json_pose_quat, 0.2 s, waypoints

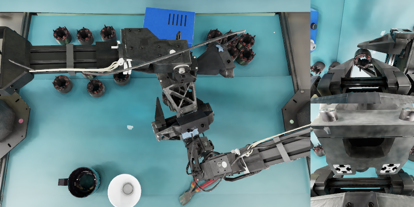R 57 -40 90, 92 32 -24, 34 -94 1, 64. L 59 -43 109, 0 -2 -100, -94 -34 0, 46. Camera -129 3 677, 28 0 -96, 0 -100 0
{"right": {"position": [0.057, -0.040, 0.090], "rotation": [0.101, -0.775, -0.138, -0.609], "gripper": 0.064}, "left": {"position": [0.059, -0.043, 0.109], "rotation": [0.007, 0.818, -0.575, 0.006], "gripper": 0.046}}

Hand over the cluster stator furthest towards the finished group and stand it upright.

{"right": {"position": [0.057, -0.041, 0.092], "gripper": 0.024}, "left": {"gripper": 0.020}}
